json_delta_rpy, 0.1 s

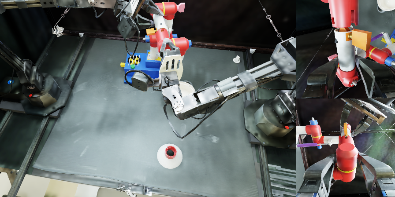R 50 -35 328, 95 30 4, -4 -2 100, 42. L 172 8 335, 27 -82 -50, -10 49 -86, 33. Camera -426 -59 777, 53 9 -84, 15 -99 -2

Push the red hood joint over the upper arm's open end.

{"right": {"grip": 0.00}, "left": {"grip": 0.00}}
